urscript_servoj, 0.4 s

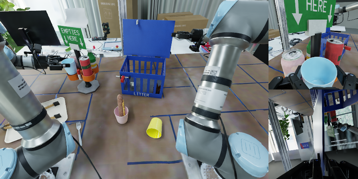R joints 61 -51 62 -8 -21 8, 675 -305 331, 15 99 2, -97 14 20, 13. L joints -53 -104 -110 -99 22 133, 577 332 229, 37 -89 -28, -92 -39 3, 75. Camera -144 -25 651, 73 -3 -68, -6 -100 -2
servoj([1.0651, -0.8897, 1.0762, -0.1414, -0.3699, 0.1316]) # right
rq_move(215) # right
servoj([-0.9253, -1.8173, -1.9276, -1.7210, 0.3814, 2.3270]) # left
rq_move(26) # left

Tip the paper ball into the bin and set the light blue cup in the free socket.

rq_move(216) # right
servoj([-0.9287, -1.8384, -1.9488, -1.6766, 0.3787, 2.3235]) # left
rq_move(148) # left
